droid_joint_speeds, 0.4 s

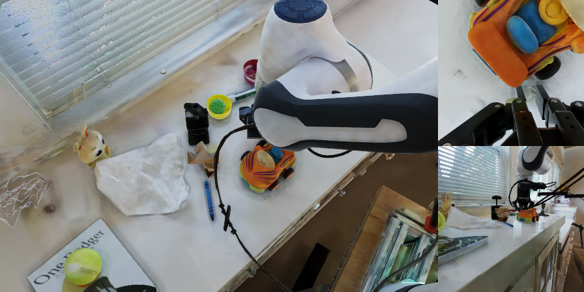R joints -6 -6 -14 -142 -1 136 38, 438 -159 14, 0 0 -100, 83 55 0, 18. Camera 323 208 666, 25 -38 -89, -84 -55 0

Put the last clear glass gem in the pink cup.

[-0.02, 0.01, -0.03, 0.22, 0.00, -0.22, -0.06, 1.00]
